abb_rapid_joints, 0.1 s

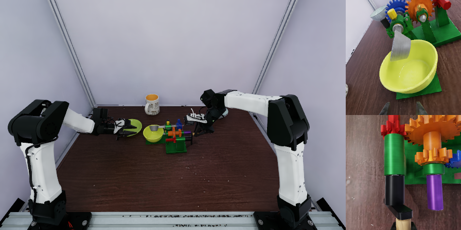R joints 29 119 99 -57 -28 -62, 357 -117 110, -6 50 -86, 100 7 -3, 13. L joints -7 115 56 17 62 66, 405 205 87, 25 -91 -33, -89 -9 -44, 26. Camera -171 6 665, 77 -1 -63, 0 -100 1
T_ROB_R: MoveAbsJ [29.4,119.4,98.9,-56.9,-28.1,-62.0], vmax, fine, tool0;
T_ROB_R: g_MoveTo 12.7;
T_ROB_L: MoveAbsJ [-7.0,115.2,56.4,16.7,61.6,66.3], vmax, fine, tool0;
T_ROB_L: g_MoveTo 25.8;

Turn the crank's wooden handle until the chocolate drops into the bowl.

T_ROB_R: MoveAbsJ [29.0,122.4,100.1,-53.8,-27.5,-63.4], vmax, fine, tool0;
T_ROB_R: g_MoveTo 10.2;
T_ROB_L: g_MoveTo 25.2;
